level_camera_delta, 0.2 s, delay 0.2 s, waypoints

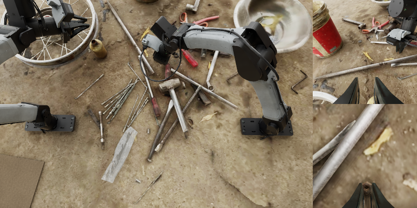R -9 763 454, -40 90 16, 37 0 93, 12. L -264 551 473, 81 39 45, 39 22 -89, 21. Camera 767, -1 96 29, 100 1 0

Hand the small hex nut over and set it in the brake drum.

R500483499500500501496 L538505489498507491501
